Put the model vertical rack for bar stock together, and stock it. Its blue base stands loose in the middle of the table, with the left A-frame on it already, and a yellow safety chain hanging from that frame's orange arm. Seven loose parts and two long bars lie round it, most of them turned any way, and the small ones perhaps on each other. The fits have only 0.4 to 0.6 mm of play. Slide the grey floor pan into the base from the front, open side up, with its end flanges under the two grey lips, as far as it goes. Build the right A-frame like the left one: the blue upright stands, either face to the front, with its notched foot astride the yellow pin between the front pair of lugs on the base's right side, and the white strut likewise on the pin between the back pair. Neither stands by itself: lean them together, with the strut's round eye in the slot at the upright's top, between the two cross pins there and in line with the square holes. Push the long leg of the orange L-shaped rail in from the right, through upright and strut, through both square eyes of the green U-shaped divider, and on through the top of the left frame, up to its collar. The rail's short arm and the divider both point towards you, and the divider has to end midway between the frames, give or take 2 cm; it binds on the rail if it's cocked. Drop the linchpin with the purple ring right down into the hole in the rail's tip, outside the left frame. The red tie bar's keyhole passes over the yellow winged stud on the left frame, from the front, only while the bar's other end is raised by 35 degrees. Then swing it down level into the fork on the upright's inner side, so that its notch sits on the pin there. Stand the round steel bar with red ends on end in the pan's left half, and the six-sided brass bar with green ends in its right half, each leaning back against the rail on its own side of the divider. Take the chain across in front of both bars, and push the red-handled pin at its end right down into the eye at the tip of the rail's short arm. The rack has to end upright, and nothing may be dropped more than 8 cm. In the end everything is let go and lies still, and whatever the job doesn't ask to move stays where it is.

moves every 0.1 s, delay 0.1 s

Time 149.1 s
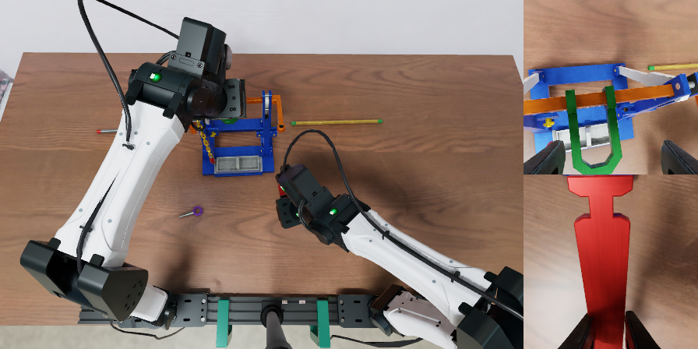C571 R518683296472590534593516533019 L487637337523584548597477494060

R508477528511524513490
R507478525510524514490
R507479524509524514490
R506484523508524515490
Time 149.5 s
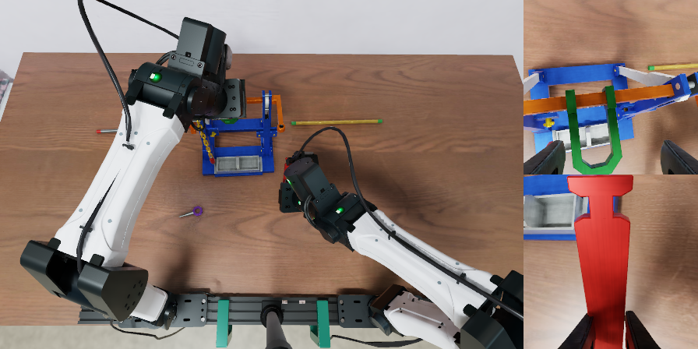C571 R518678306470581550595528512019 L487637337523584548597477494060

R505488522507524515490
R502491519506523516490
R499493516505522516490
R496495514504521517490
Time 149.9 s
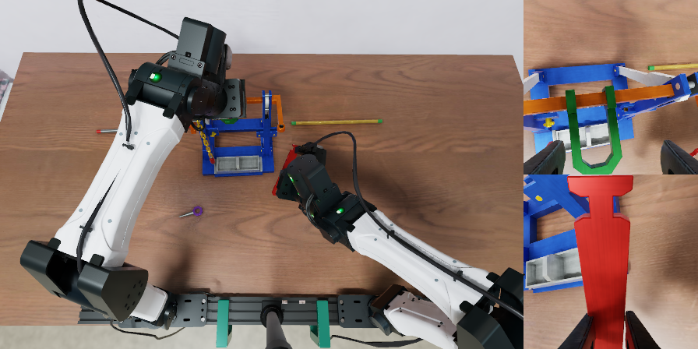C571 R517674313469571563590544495019 L487637337523584548597477494060

R495495513504521518490
R489496510505519519490
R486496508505518520490
R481491509507517520490
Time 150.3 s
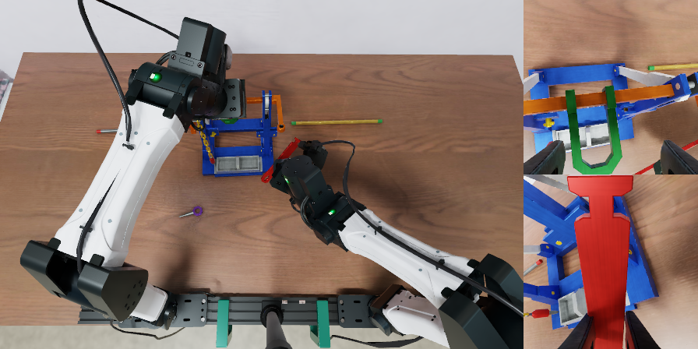C571 R512672319468560573576562482019 L487637337523584548597477494060

R477485510508517520490
R473481508511518519490
R471476508513519519490
R469468508516520517490
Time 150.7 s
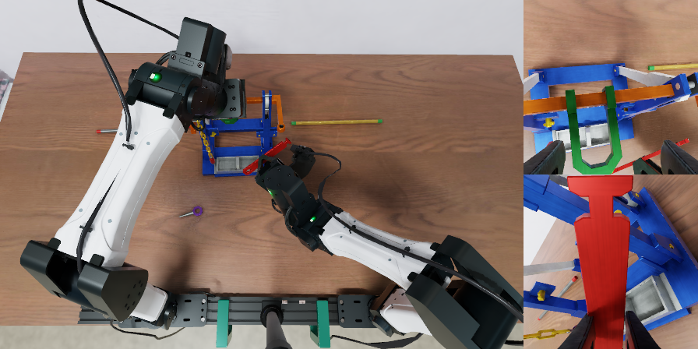C571 R503671321467548581559578478019 L487637337523584548597477494060

R470461508519522516490
R477467520516519509490
R487476529512515502490
R495482529509511498490
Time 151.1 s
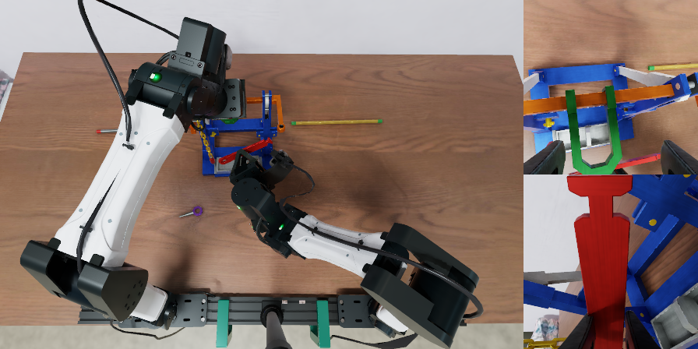C571 R491666323475532591546587482019 L487637337523584548597477494060

R492483523507506496490
R489483517506503494490
R486483514505501493490
R487485511504500493490
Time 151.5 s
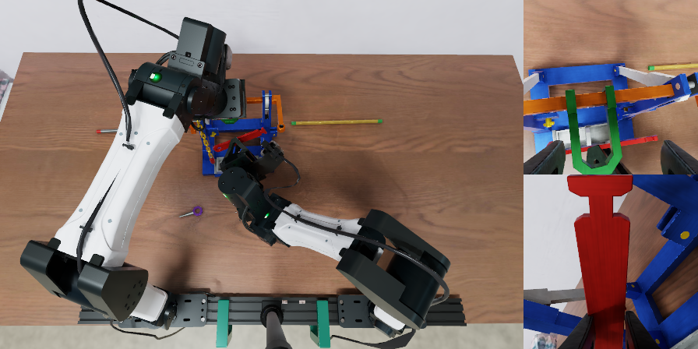C571 R487665330480529594548586484019 L487637337523584548597477494060

R491486508503500495490
R493487507503501496490
R494489507503501496490
R495491509503501495490
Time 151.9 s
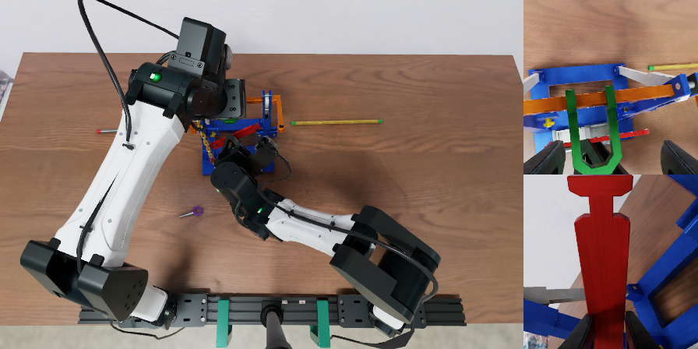C571 R485665332481530594553584484019 L487637337523584548597477494060

R496493509502501495490
R496492510502501495490
R497490509503502496490
R498487508503502498490
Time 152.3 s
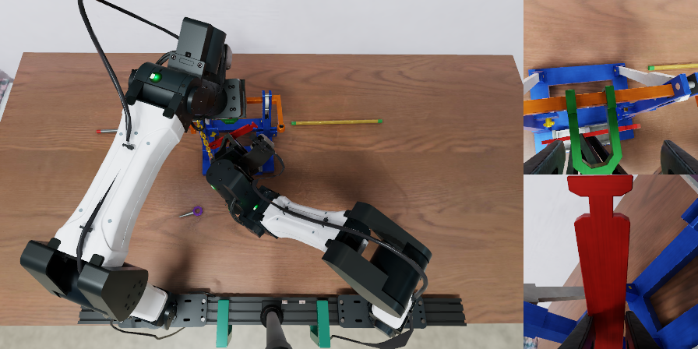C571 R483668333482531593557581484019 L487637337523584548597477494060

R500486506503502498490
R500485505503502499490
R500485505503502499490
R500485505503502500490
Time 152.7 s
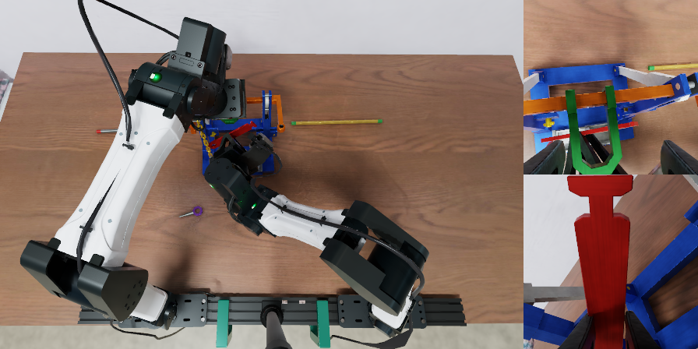C571 R483668334483532593558580484019 L487637337523584548597477494060

R501487504503501500490
R502492502
R501493502
R500494501
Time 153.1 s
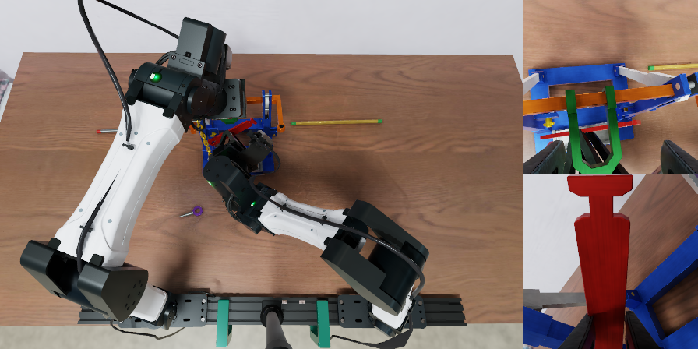C571 R483666335484530594559579484019 L487637337523584548597477494060

R499494500
R499494500
R499494500
R500495500
R499495500
R500496500
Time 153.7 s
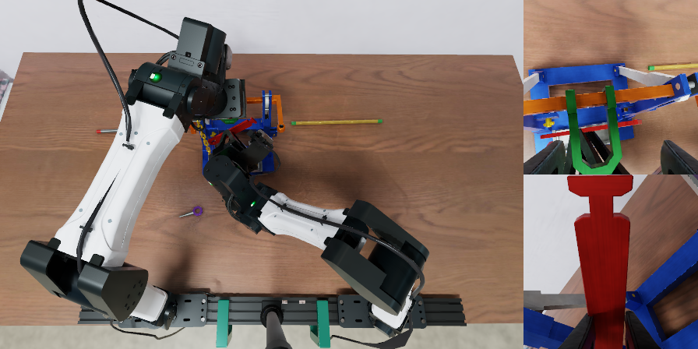C571 R483666335484530594559579485019 L487637337523584548597477494060

R500496500
R500496500
R500497500
R500497500
hold
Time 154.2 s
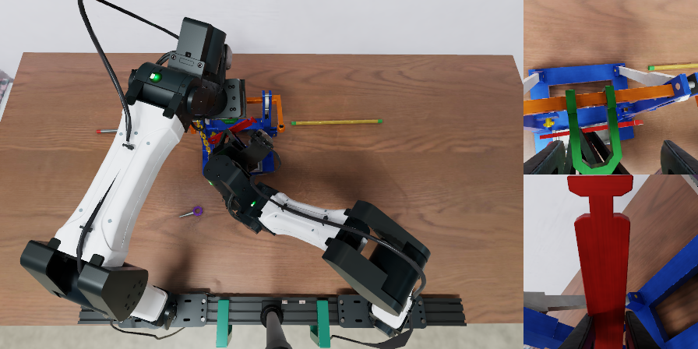C571 R483665335484529594558580485019 L487637337523584548597477494060

hold
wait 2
R499502503
R499502505501500499490
R499502506
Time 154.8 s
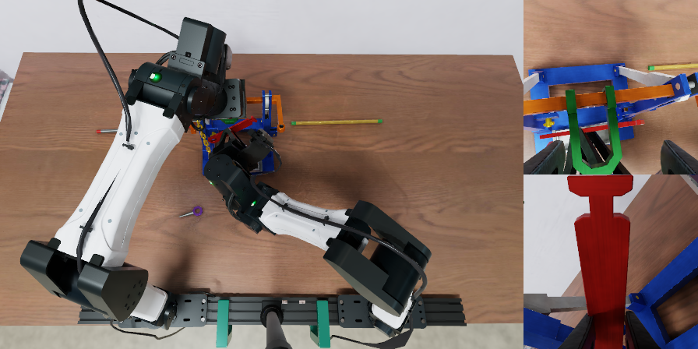C571 R483664335484529594558580485019 L487637337523584548597477494060

R498505505
R498508504
R498510503
R497511503
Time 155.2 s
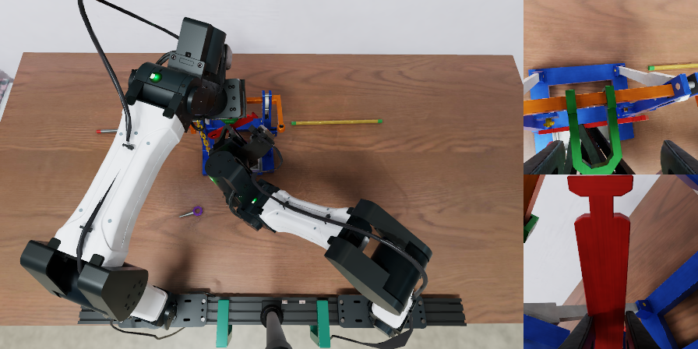C571 R484662337484527595557581486019 L487637337523584548597477494060

R497512502
R497513501
R497514501
R497514501
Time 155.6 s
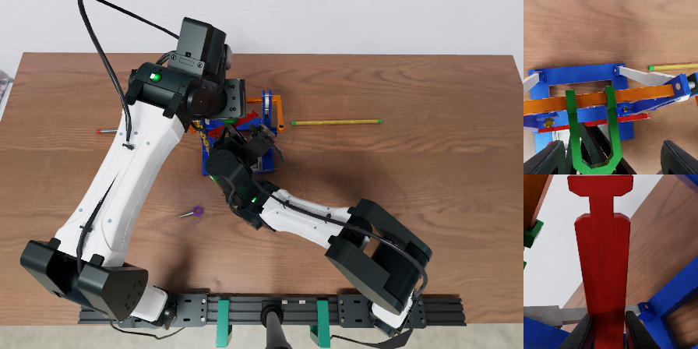C571 R484661337484526595557581487019 L487637337523584548597477494060

R497514501
R498513500
R499509500
R500505500
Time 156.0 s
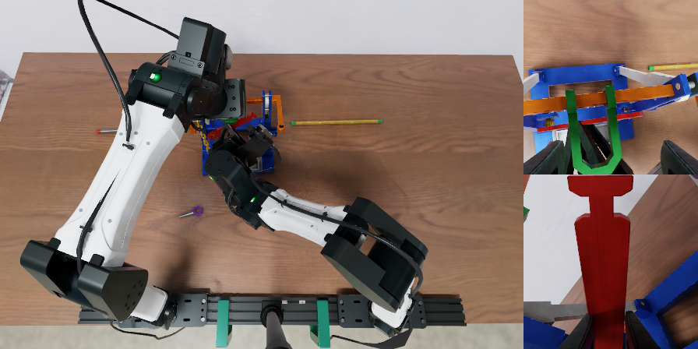C571 R483663337484528595558580487019 L487637337523584548597477494060

R501504500
R501503500
R501503500
R501503500
R501502500
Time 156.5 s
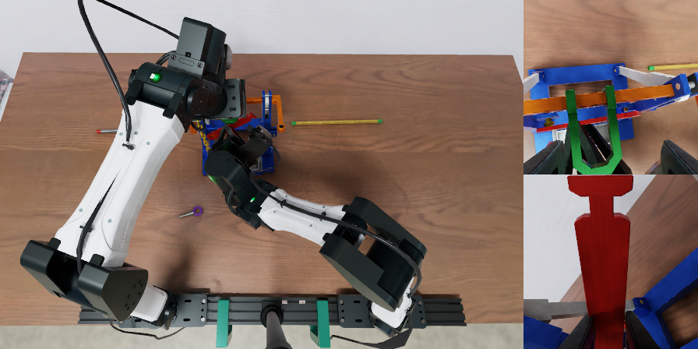C571 R482664337483528594558580487019 L487637337523584548597477494060

R502501500
R502500500
R502497500
R502497500
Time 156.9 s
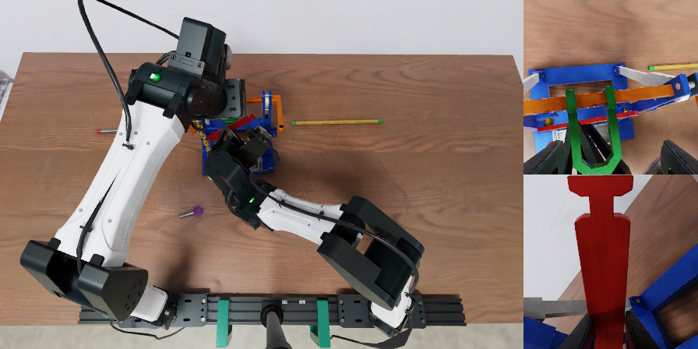C571 R482665337484529594559580486019 L487637337523584548597477494060

R502497500
R502498500501501501490
R502499500500501502490
R502500500500501503490
R501500500499501503490
R502500501499502505490
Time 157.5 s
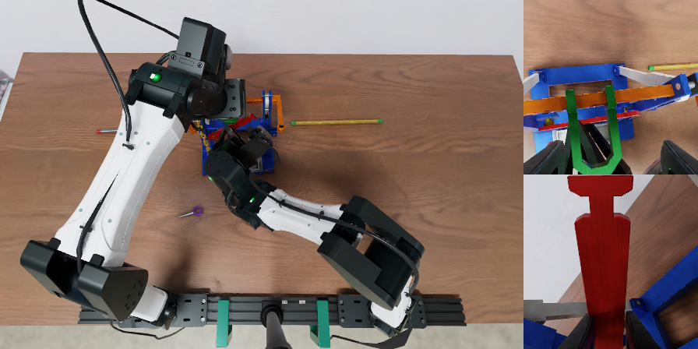C571 R483665338484528595559580486020 L487637337523584548597477494060

R502500501499502506490
R502501502499501505490
R501501503498499504490
R501501503499499503490
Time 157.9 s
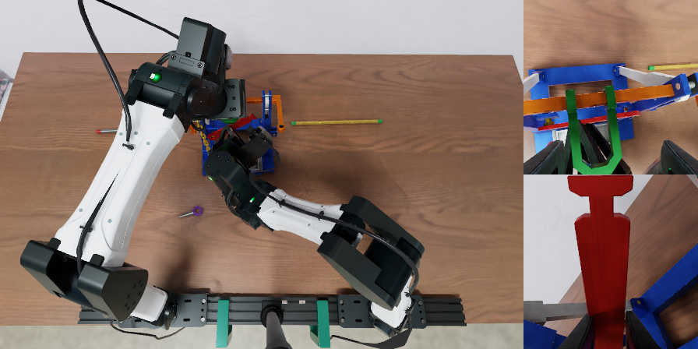C571 R483665338484528595558581485020 L487637337523584548597477494060

R501501503499499503490
R501500502
R501500502
hold
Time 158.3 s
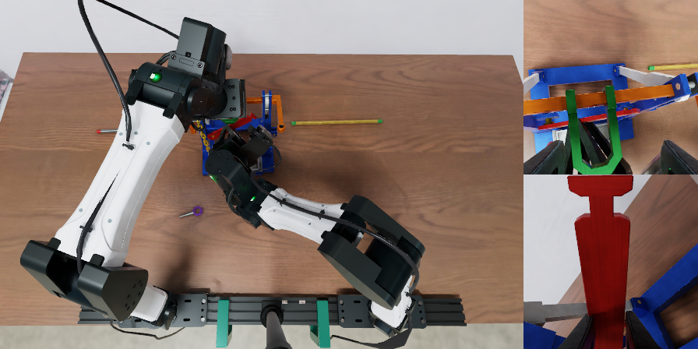C571 R483665338483529594557581485020 L487637337523584548597477494060

hold
hold
hold
hold
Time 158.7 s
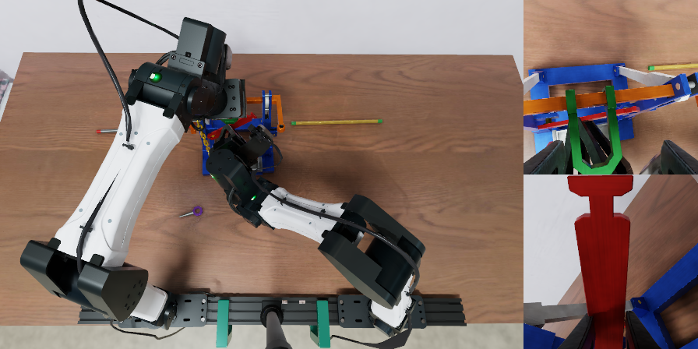C571 R483666338483529594557581485020 L487637337523584548597477494060

hold
R500500502500500499490
R500500503501499498490
R499500506
R499500508501499497490
R499499506501499497490
